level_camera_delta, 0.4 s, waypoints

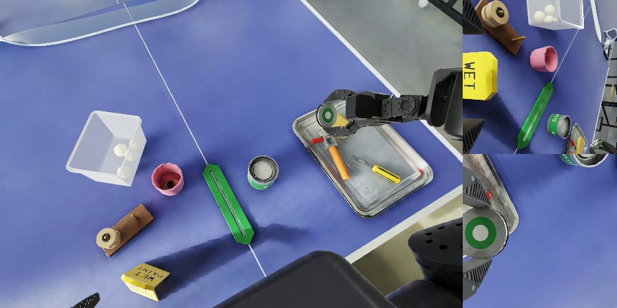R 283 628 428, -39 81 43, 3 -46 89, 72. L -223 619 -43, 26 55 79, 95 0 -31, 105. Camera 756, 0 90 43, 100 0 0

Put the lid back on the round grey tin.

R440490530486545520485 L499501500500500500499
